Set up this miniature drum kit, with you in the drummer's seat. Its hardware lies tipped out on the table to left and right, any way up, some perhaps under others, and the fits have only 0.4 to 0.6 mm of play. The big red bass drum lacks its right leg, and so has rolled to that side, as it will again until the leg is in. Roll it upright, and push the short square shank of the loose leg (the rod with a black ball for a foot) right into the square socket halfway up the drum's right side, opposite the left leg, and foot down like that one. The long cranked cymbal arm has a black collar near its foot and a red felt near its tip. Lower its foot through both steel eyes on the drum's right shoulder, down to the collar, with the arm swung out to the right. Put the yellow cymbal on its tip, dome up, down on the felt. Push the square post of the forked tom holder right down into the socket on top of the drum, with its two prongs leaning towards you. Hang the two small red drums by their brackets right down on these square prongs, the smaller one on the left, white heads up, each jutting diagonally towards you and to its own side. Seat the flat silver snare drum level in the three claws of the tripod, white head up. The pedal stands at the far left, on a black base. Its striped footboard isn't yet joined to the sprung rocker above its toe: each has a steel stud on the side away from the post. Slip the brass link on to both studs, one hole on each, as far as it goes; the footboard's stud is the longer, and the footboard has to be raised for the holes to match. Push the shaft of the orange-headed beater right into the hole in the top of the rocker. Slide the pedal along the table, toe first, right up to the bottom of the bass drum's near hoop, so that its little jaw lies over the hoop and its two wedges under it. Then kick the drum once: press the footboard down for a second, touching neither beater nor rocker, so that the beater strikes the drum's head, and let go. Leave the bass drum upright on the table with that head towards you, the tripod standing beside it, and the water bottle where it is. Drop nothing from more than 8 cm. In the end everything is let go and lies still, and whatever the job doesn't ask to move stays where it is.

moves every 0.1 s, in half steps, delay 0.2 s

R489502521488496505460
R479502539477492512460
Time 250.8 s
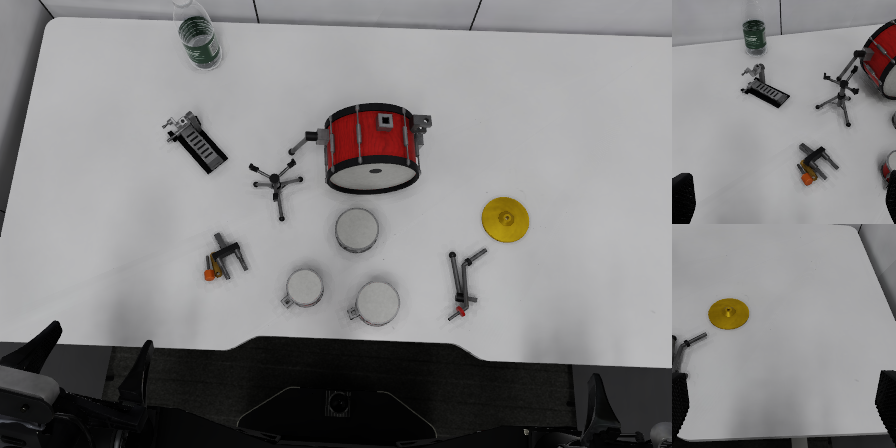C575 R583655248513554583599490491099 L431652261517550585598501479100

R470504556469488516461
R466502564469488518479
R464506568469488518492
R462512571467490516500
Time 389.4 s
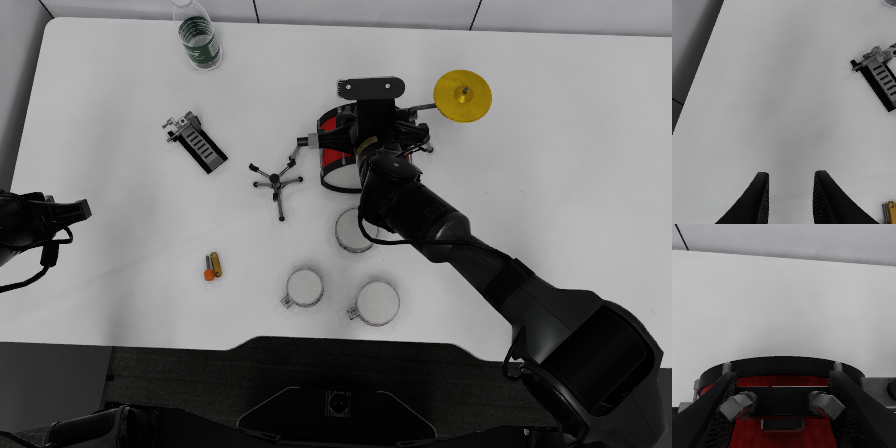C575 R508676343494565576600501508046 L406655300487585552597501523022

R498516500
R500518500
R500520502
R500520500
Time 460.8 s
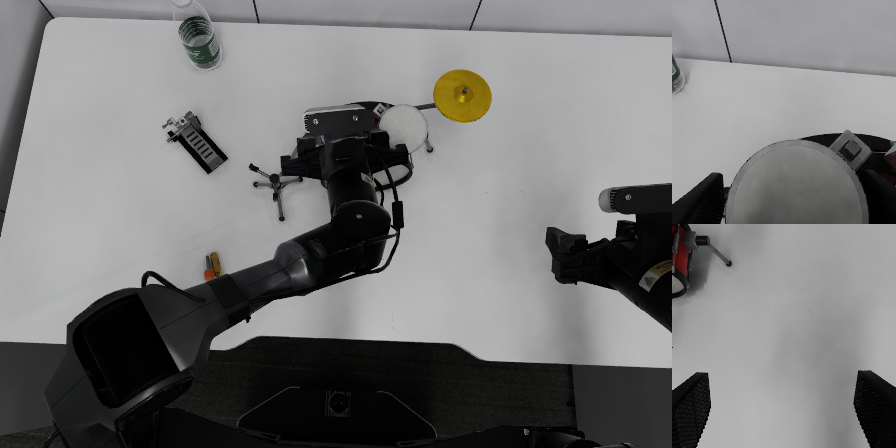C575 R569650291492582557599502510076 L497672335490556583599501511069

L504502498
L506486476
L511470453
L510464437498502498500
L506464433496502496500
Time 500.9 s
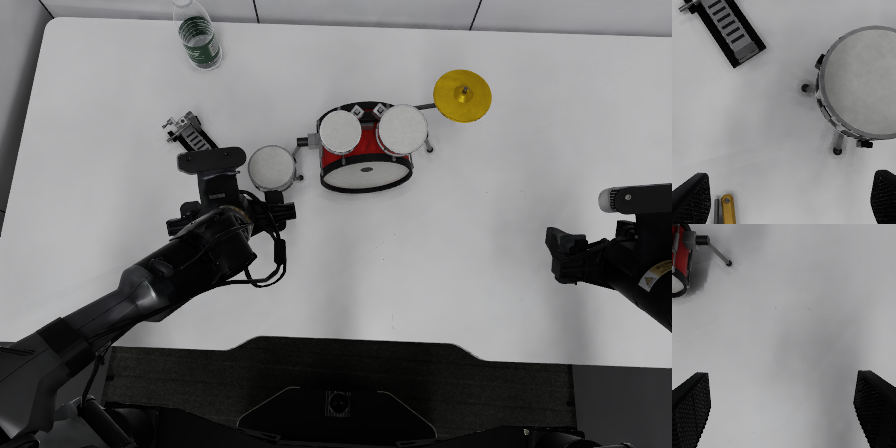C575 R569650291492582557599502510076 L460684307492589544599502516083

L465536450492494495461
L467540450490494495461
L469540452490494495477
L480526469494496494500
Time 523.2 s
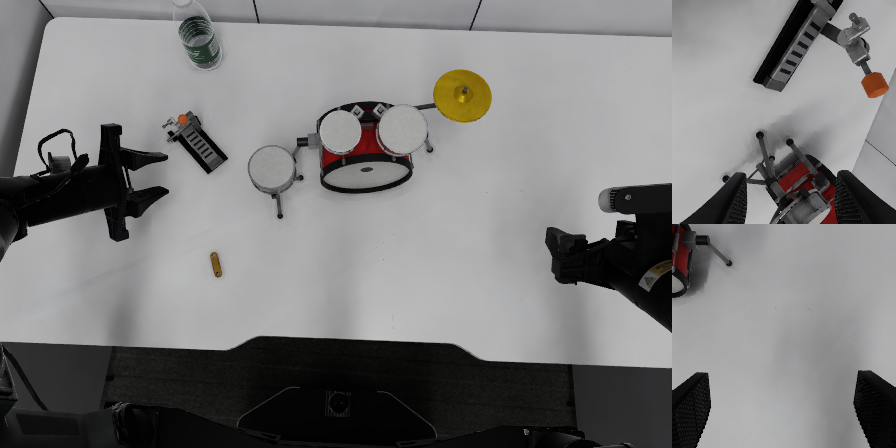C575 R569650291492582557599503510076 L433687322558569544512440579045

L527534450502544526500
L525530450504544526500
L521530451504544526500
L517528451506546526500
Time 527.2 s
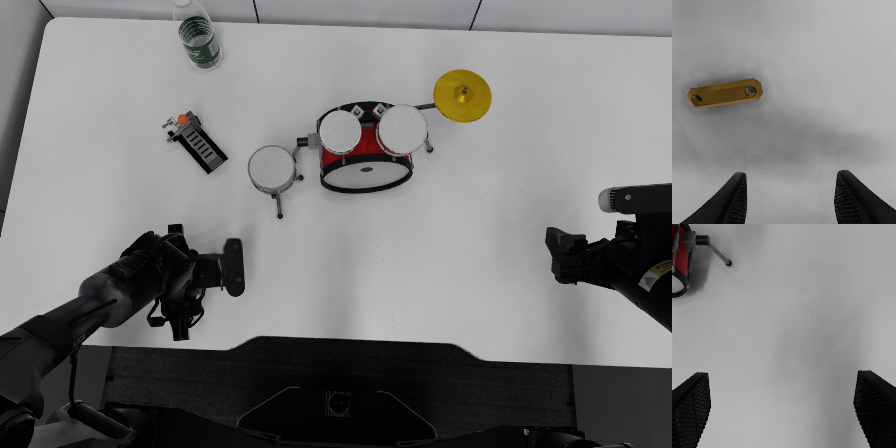C575 R569650291492582557599503510076 L438708283487599505508506400045

L500498506507550514500
L500496506507550514500
L503496508507550514500
L505496508507550514500
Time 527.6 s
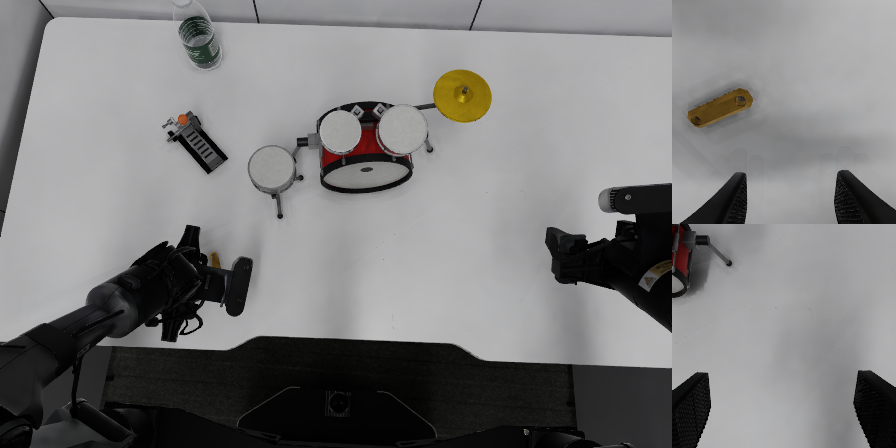C575 R569650291492582557599503510076 L439707284482598512480508402045

L507496508507550514500
L507494508509550513500
L508494507509550513500
L510494507507550514500
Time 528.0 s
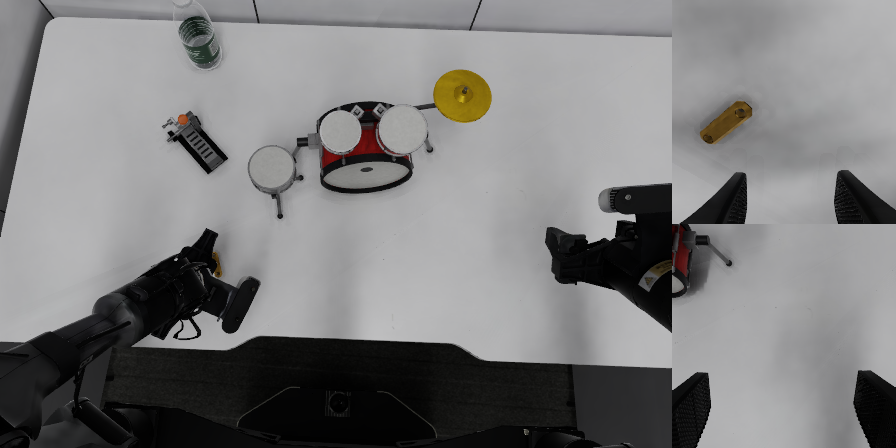C575 R569650291492582557599503510076 L440706286480596520454509411045

L512494507507550516500
L512494507507550516500
L514494505507550516500
L514494505507550514500
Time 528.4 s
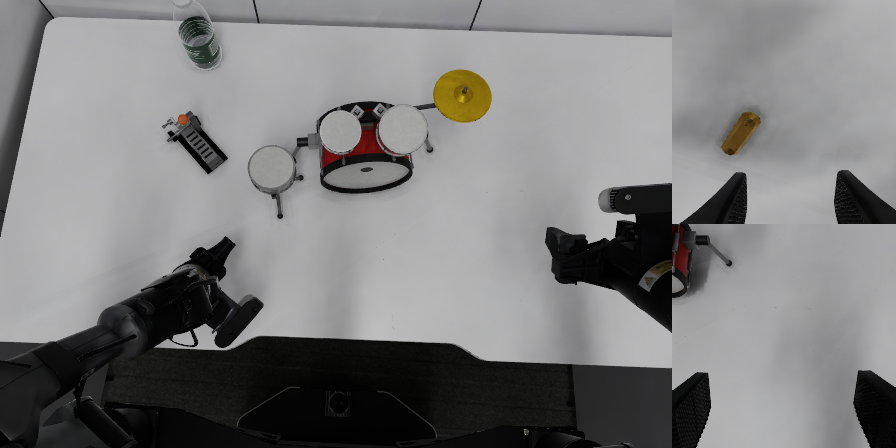C575 R569650291492582557599503510076 L442705287480594529432508427045

L516492505507548514500
L516494505507544512500
L512496503507534510500
L512496503507534510500
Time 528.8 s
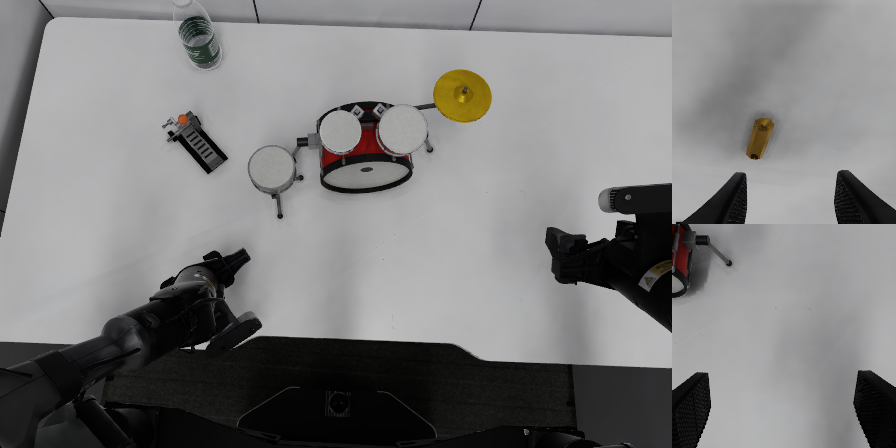C575 R569650291492582557599503510076 L445704288482591537415504448045

L514494501507534510500
L514494501505534510500
L508498501505524508500
L502500500502514506500
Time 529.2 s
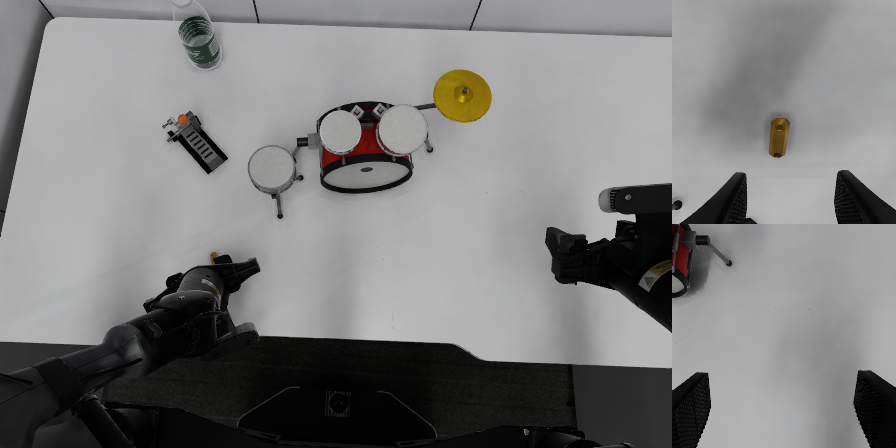C575 R569650291492582557599503510076 L448703289486589543407502464045

L500500498502506502500
hold
hold
hold
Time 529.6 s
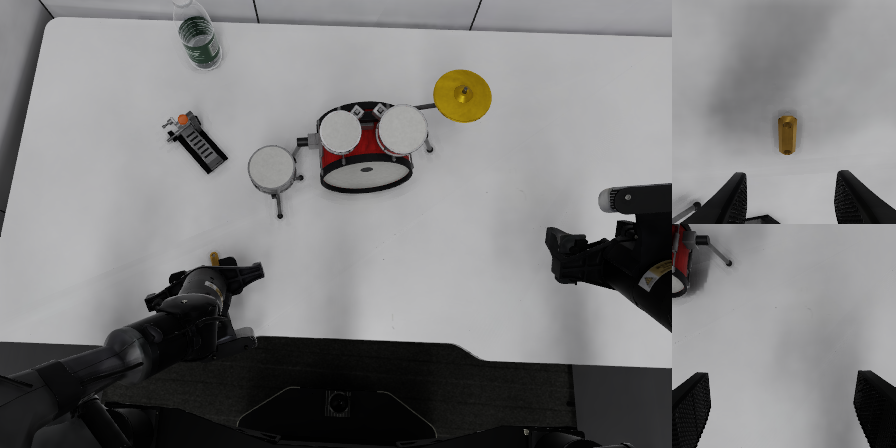C575 R569650291492582557599503510076 L449703289487589544404500471045

hold
hold
hold
hold
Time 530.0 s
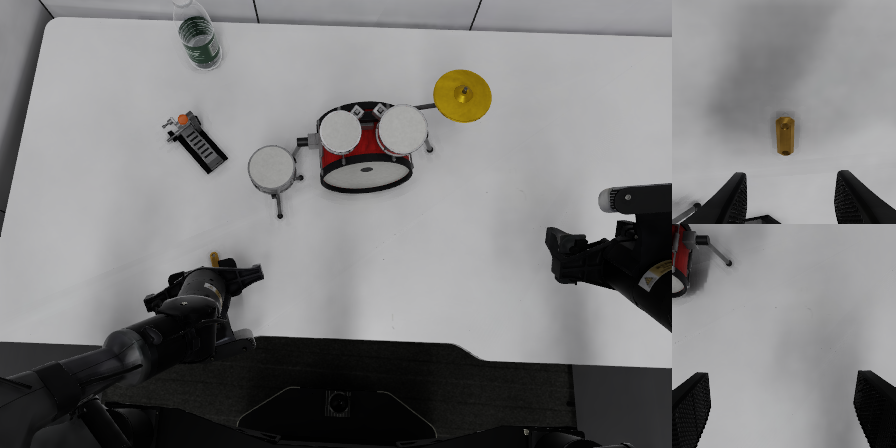C575 R569650291492582557599503510076 L448703289487588545404500472045

hold
L497516508500500500484
L493530516500502502484
L493540520500502502492
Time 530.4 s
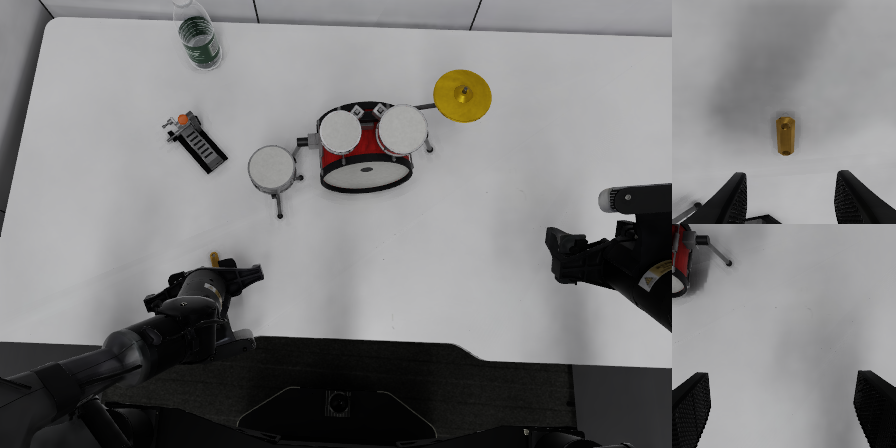C575 R569650291492582557599503510076 L448703289487588545404500472041

L493542520
L493532516
L493526512
L493524510
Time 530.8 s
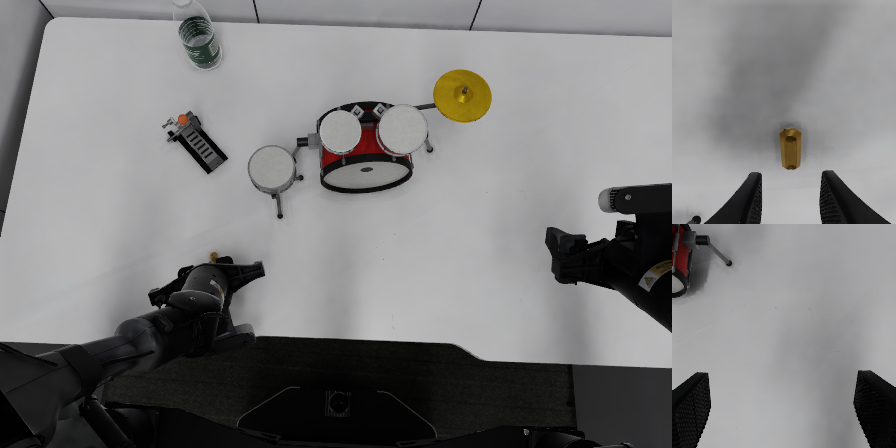C575 R569650291492582557599503510076 L448708292488588546403501474029

L493524510
L493522508
L493520508
L493520508
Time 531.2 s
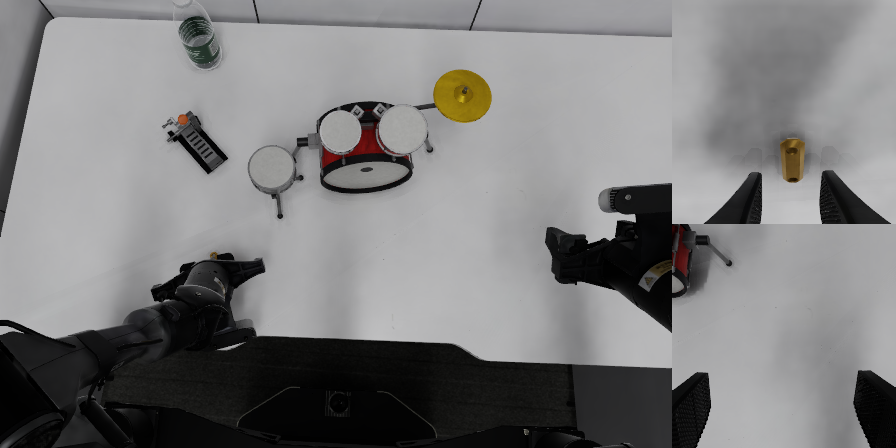C575 R569650291492582557599503510076 L448711293488588546403501474029

L493520508
L492516507
L494510504
L494508502
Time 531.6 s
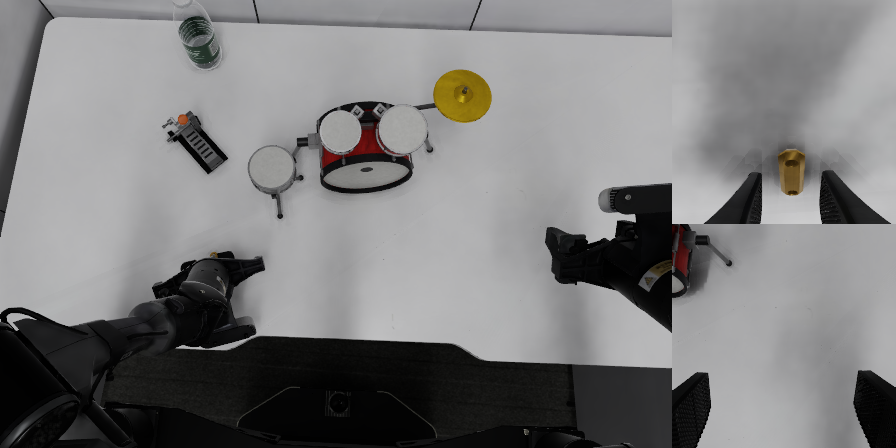C575 R569650291492582557599503510076 L447714295488588546403501474029

L494506500
L494506500
L494506500
L496504500
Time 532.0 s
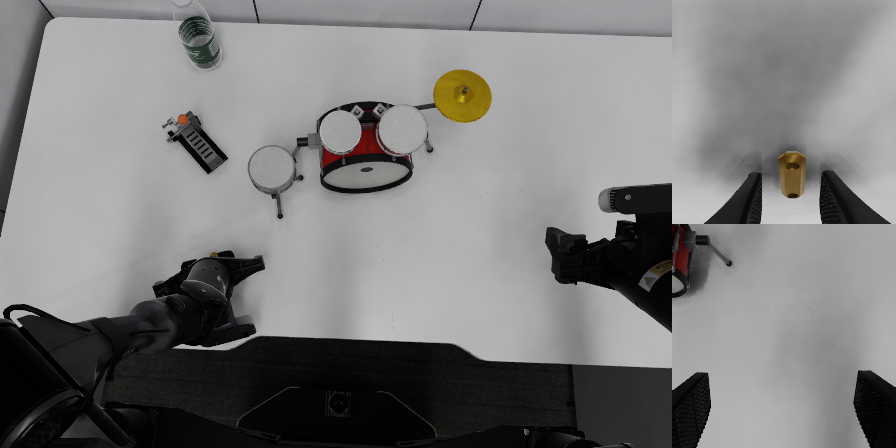C575 R569650291492582557599503510076 L447714295488588546403501474029

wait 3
L500500500
L500498500
L500498500500498500471
L500498502502498500471
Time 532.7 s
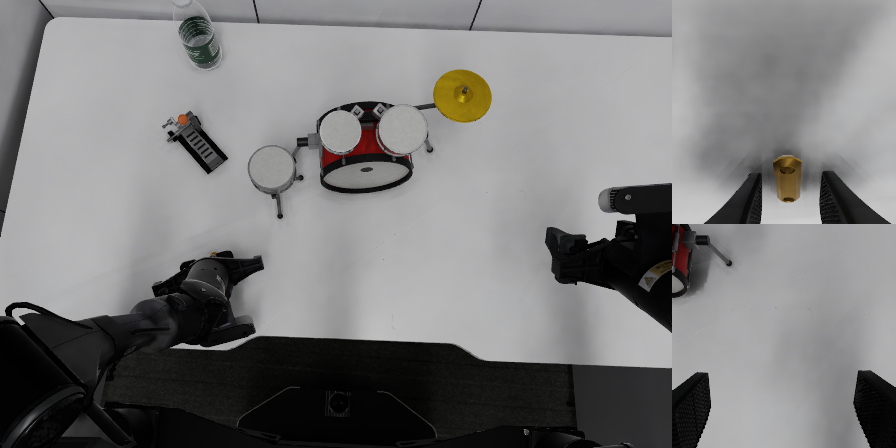C575 R569650291492582557599503510076 L447715295488588545404500474029

L500498502502498500487
L498498502500498500488
L498498502500500502488
L498498502500500502488
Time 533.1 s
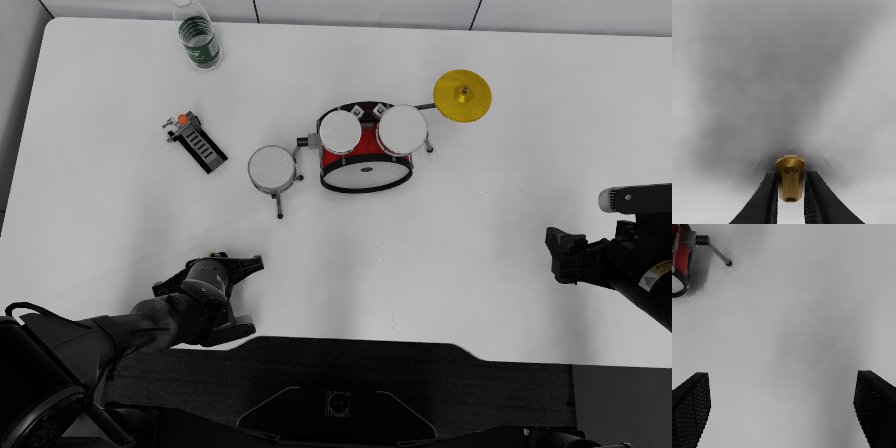C575 R569650291492582557599503510076 L447715295488588545404500473013

hold
hold
hold
hold
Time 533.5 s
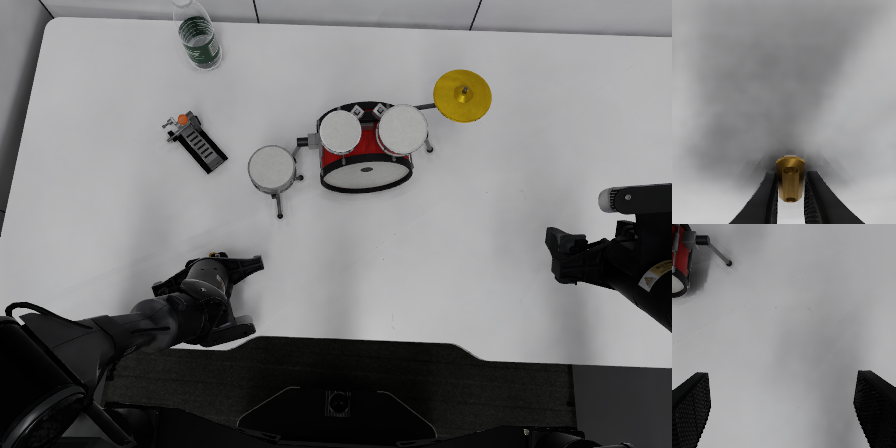C575 R569650291492582557599503510076 L447715295487588545404500473013

hold
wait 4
L500480500500500498490
L498462500500498496490
L500458506501492488490
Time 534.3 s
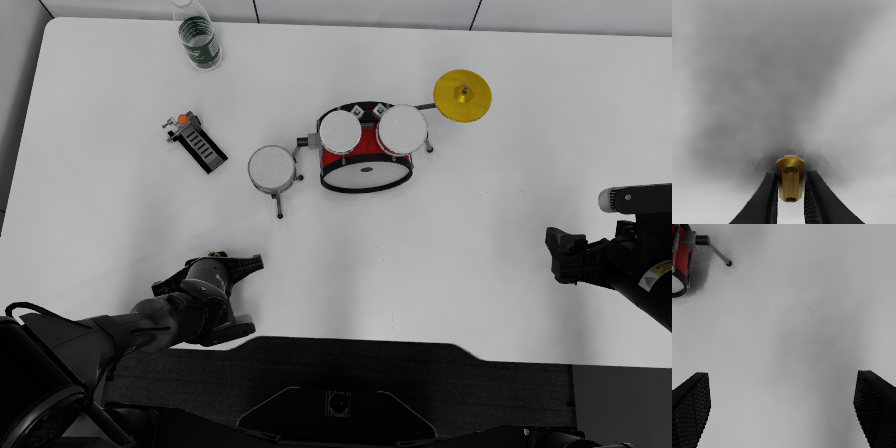C575 R569650291492582557599503510076 L446714295487588545404499473013

L501464510501486482490
L501480518502478474490
L508490524504474466490
L512496527503470460490
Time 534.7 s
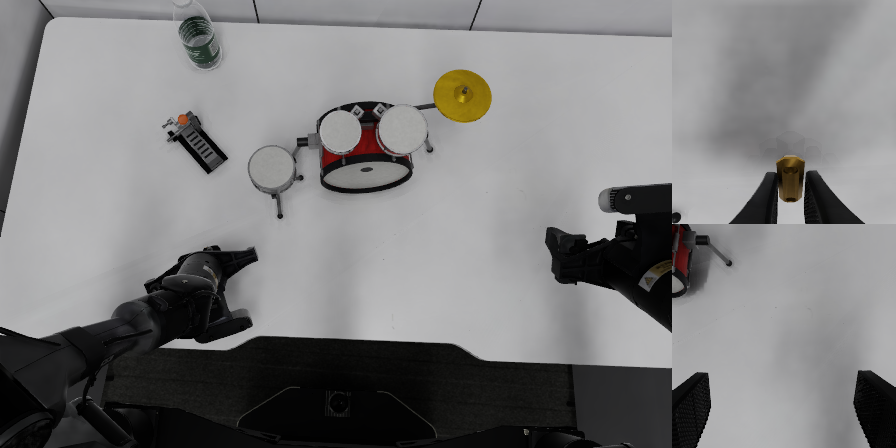C575 R569650291492582557599503510076 L445709296488589545406504467013

L516494529505470458490
L514492531505470458490
L512492529503472458490
L510490529503472458490
